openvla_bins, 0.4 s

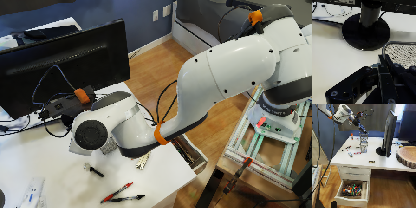R -254 51 791, -33 -5 94, 84 -47 27, 5. Camera 877, 0 -63 -77

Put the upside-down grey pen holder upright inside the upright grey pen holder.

127 152 156 128 128 129 0
